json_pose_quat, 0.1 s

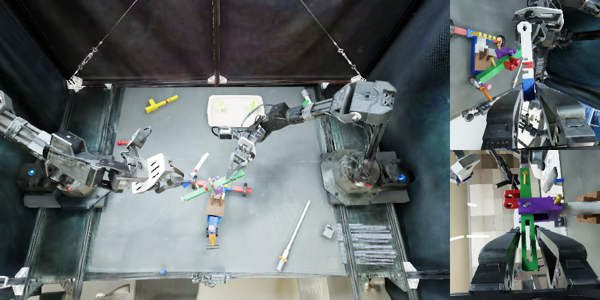R -52 -33 186, -80 59 -6, 5 -4 -100, 18. L -90 79 292, 18 -76 -63, 11 -62 78, 16. Camera -319 -5 974, 41 -2 -91, -2 -100 2
{"right": {"position": [-0.052, -0.033, 0.186], "rotation": [0.609, -0.652, -0.327, 0.311], "gripper": 0.018}, "left": {"position": [-0.090, 0.079, 0.292], "rotation": [0.426, 0.898, 0.089, 0.057], "gripper": 0.016}}

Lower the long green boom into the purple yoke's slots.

{"right": {"position": [-0.048, -0.034, 0.182], "rotation": [0.635, -0.633, -0.317, 0.310], "gripper": 0.000}, "left": {"rotation": [0.426, 0.898, 0.090, 0.057], "gripper": 0.000}}
